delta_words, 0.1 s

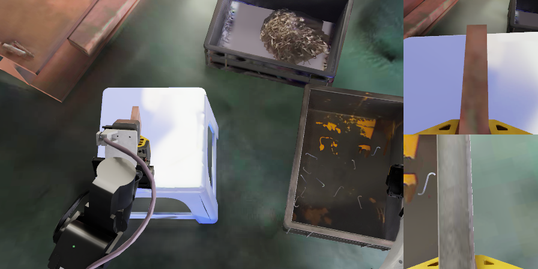R 417 983 256, 14 85 51, 98 -4 -20, 13. L -149 800 276, 7 47 88, 100 -2 -7, 14. Camera 1102, -2 94 34, 100 3 0

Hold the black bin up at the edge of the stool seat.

R left 12 down 39 near 18 tipnear 5 ccw 1 tipleft 4 close 13 L right 6 down 23 near 3 tipnear 4 cw 1 tipleft 1 close 2
